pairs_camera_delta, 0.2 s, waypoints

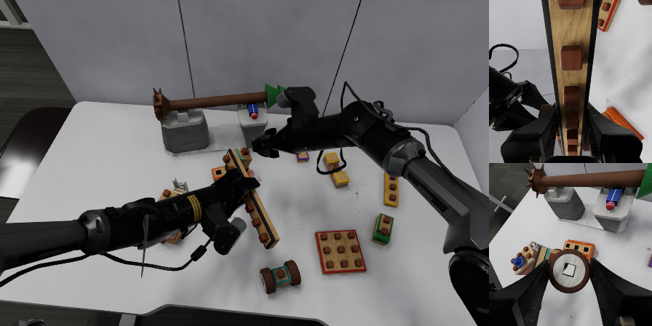R 47 -42 634, -63 7 77, 75 -18 63, 51. L 9 54 608, 74 -18 65, -38 68 62, 31. Camera 697, 0 -57 -82

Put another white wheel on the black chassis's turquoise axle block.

R: position x=-13 y=-2 z=-1 rotation rx=+0.7 ry=-2.1 rz=-0.5 grip=-40 | L: position x=+8 y=+3 z=+3 rotation rx=+0.7 ry=-0.6 rz=+1.6 grip=-31
